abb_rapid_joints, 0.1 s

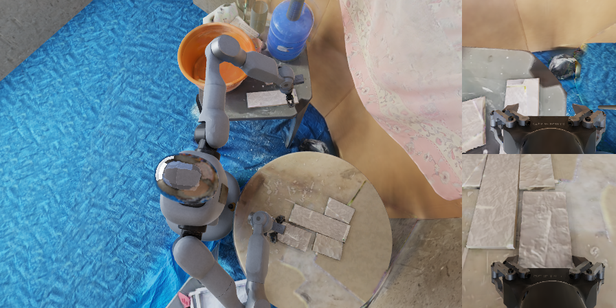R joints 4 57 -80 117 125 19 80, 410 -101 71, 48 -11 -87, -22 -98 0, 99. L joints 29 13 43 -92 -109 39 -9, 356 640 118, 31 12 -94, 30 -95 -2, 102. Camera 133 -81 1532, -4 23 -97, 98 18 0
T_ROB_R: MoveAbsJ [4.2,57.3,-80.0,117.3,125.0,18.9,80.1], vmax, fine, tool0;
T_ROB_R: g_MoveTo 98.7;
T_ROB_L: MoveAbsJ [28.5,13.2,42.6,-92.2,-109.4,38.7,-9.3], vmax, fine, tool0;
T_ROB_L: g_MoveTo 101.8;

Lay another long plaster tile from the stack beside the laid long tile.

T_ROB_R: MoveAbsJ [6.4,58.0,-82.1,117.2,126.1,20.0,79.2], vmax, fine, tool0;
T_ROB_R: g_MoveTo 78.2;
T_ROB_L: MoveAbsJ [37.7,14.4,41.3,-85.7,-108.6,34.5,-3.0], vmax, fine, tool0;
